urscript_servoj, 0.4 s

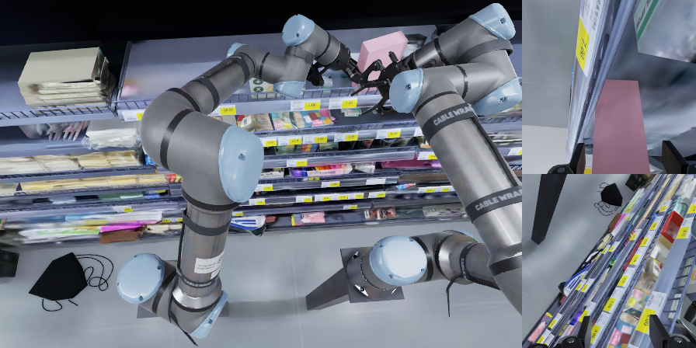R joints -85 -70 -114 -74 123 239, 388 -269 150, 14 56 -82, 74 49 46, 55. L joints -119 -123 -78 -31 56 214, 574 -328 77, 17 -74 -65, 97 24 -2, 69. Camera -127 23 764, 46 -2 -89, -6 -100 -1
servoj([-1.4919, -1.2203, -1.9911, -1.2846, 2.1539, 4.1629]) # right
rq_move(95) # right
servoj([-2.0756, -2.1522, -1.3578, -0.5376, 0.9710, 3.7358]) # left
rq_move(54) # left

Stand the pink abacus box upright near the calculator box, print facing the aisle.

servoj([-2.0823, -2.1650, -1.3428, -0.5356, 0.9746, 3.7291]) # left
rq_move(248) # left
